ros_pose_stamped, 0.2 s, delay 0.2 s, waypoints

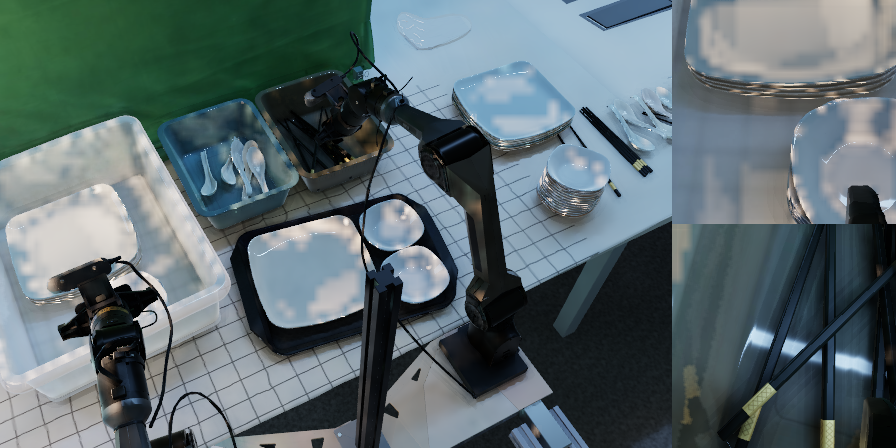R 517 -236 119, 50 8 -86, 25 -97 5, 26. L 237 300 239, 79 4 -62, 5 -100 0, 30. Camera -410 213 1142, 55 -27 -79, -44 -90 0
right_pose: {position: {x: 0.5170, y: -0.2364, z: 0.1192}, orientation: {x: -0.957, y: -0.129, z: -0.261, w: 0.009}}
right_gripper: {position: 0.0262}
left_pose: {position: {x: 0.2366, y: 0.3005, z: 0.2394}, orientation: {x: -0.899, y: -0.023, z: -0.437, w: 0.011}}
left_gripper: {position: 0.0297}

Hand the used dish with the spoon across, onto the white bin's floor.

right_pose: {position: {x: 0.4454, y: -0.2235, z: 0.1292}, orientation: {x: -0.963, y: -0.136, z: -0.233, w: -0.017}}
right_gripper: {position: 0.0263}
left_pose: {position: {x: 0.2361, y: 0.3004, z: 0.2402}, orientation: {x: -0.897, y: -0.023, z: -0.442, w: 0.008}}
left_gripper: {position: 0.0304}
